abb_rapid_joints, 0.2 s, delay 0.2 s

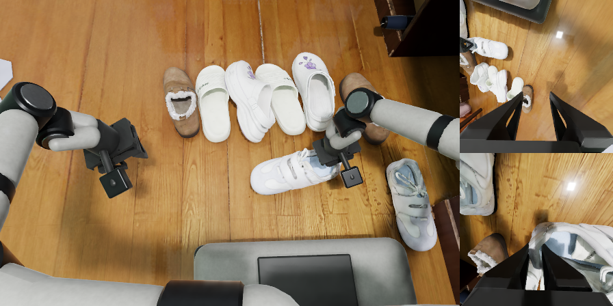R joints -50 19 -74 -62 -68 -55 -55, 407 -143 103, -4 -26 -96, -23 94 -25, 19. L joints -58 74 -64 -81 -51 -67 -18, 357 347 294, 0 -33 -94, -32 89 -31, 47. Camera 75 167 977, 39 -3 -92, -5 -100 1
T_ROB_R: MoveAbsJ [-50.5,18.8,-73.7,-61.8,-68.4,-55.2,-55.3], vmax, fine, tool0;
T_ROB_R: g_MoveTo 19.3;
T_ROB_L: MoveAbsJ [-58.0,74.1,-64.3,-81.3,-51.0,-67.3,-18.4], vmax, fine, tool0;
T_ROB_L: g_MoveTo 47.5;

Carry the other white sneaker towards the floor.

T_ROB_R: MoveAbsJ [-47.2,13.5,-71.0,-54.2,-78.5,-62.6,-47.2], vmax, fine, tool0;
T_ROB_R: g_MoveTo 0.0;
T_ROB_L: g_MoveTo 48.3;
